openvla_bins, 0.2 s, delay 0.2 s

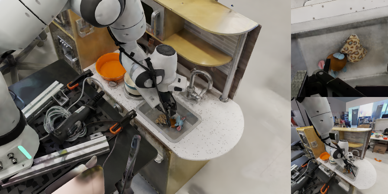R 72 60 1310, 0 65 76, -54 -64 55, 88. Camera 1136, 0 -64 -77

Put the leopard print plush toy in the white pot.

128 128 128 129 128 127 255
